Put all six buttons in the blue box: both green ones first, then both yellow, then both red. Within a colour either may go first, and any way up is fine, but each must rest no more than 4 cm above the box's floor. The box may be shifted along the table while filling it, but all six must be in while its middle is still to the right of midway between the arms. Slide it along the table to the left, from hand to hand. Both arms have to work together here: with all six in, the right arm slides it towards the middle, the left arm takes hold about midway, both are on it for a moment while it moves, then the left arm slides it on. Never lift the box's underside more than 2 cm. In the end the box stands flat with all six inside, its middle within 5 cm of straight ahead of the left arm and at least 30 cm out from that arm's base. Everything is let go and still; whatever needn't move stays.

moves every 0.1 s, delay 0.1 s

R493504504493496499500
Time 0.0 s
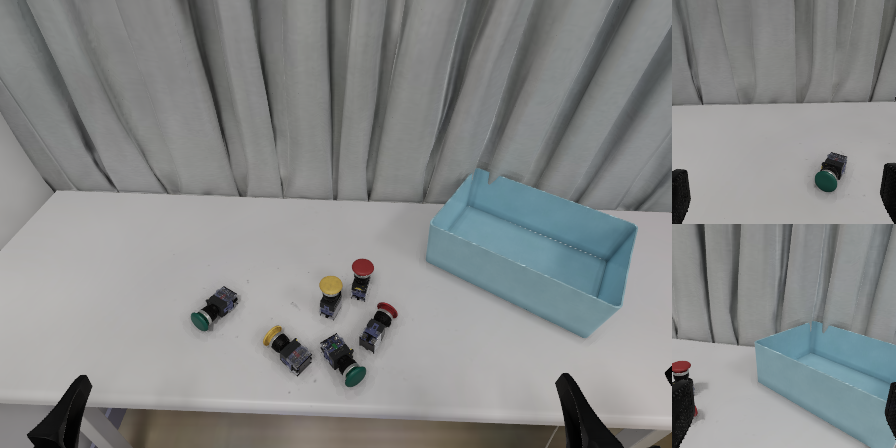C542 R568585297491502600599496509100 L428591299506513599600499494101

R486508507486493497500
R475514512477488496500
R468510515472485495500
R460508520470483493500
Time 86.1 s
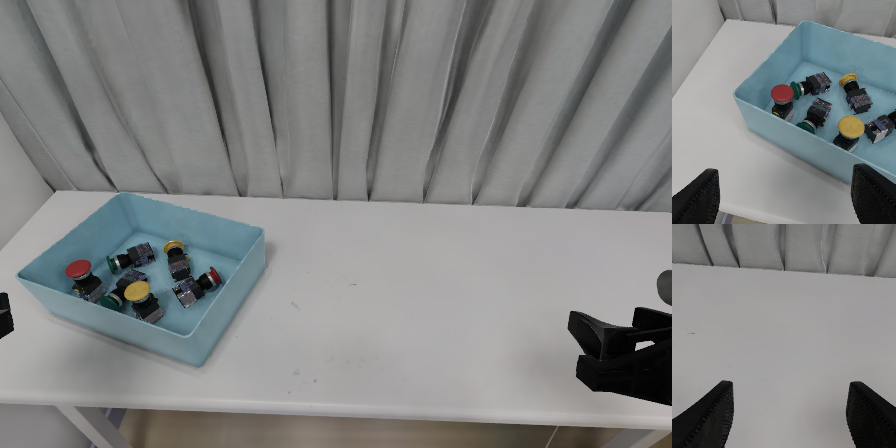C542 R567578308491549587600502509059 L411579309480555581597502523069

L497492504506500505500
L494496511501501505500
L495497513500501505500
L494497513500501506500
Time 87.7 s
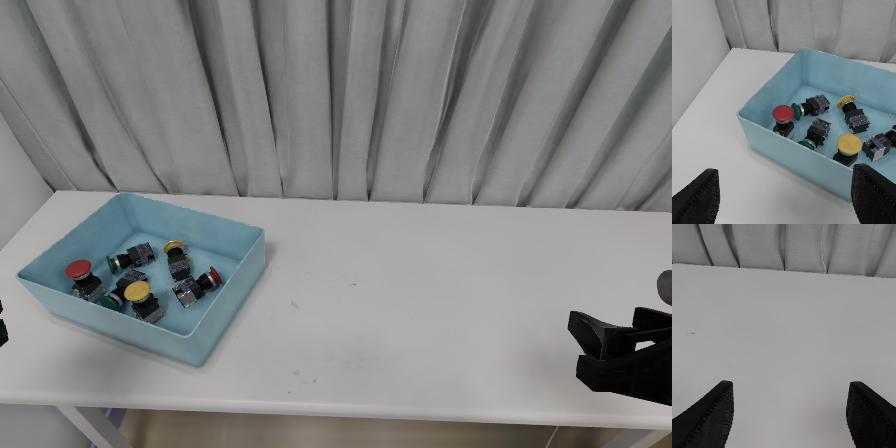C542 R567578308491549587600502509059 L411577308478547586597504522069

hold
hold
hold
hold
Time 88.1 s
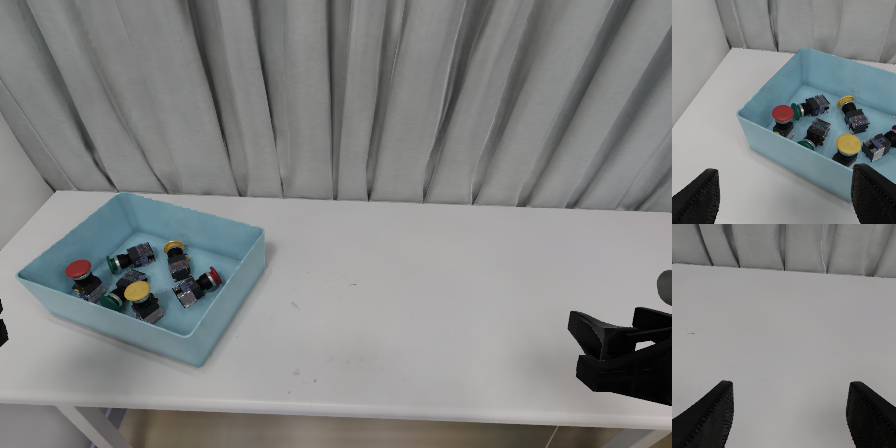C542 R567578308491549587600502509059 L411577308479547586597503523069

hold
hold
hold
hold
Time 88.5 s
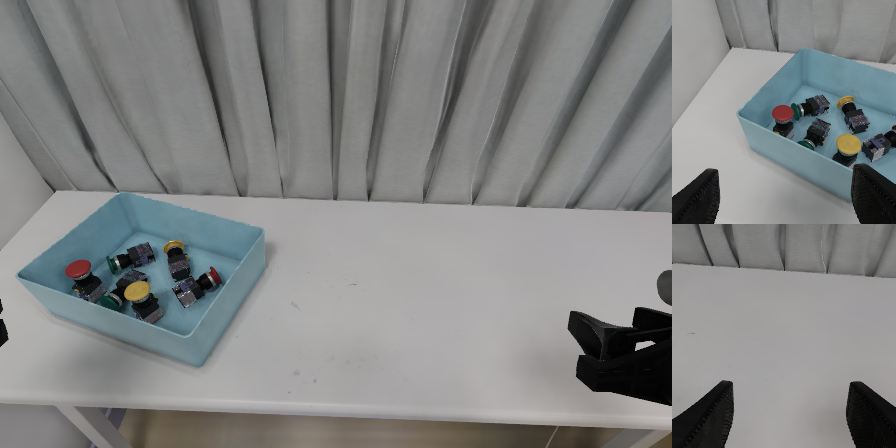C542 R567578308491549587600502509059 L411577308479547586597503523069

done
